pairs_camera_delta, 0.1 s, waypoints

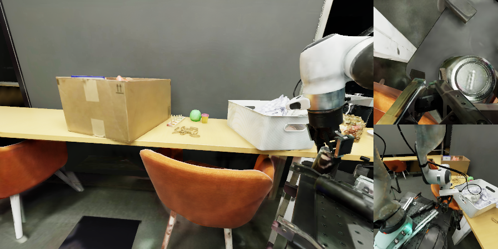R 450 99 470, 33 91 25, -11 30 -95, 54. Camera 292, 5 -95 -31

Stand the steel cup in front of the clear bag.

position x=+6 y=-63 z=-18 rotation rx=-0.1 ry=+0.0 rz=-0.1 grip=-39
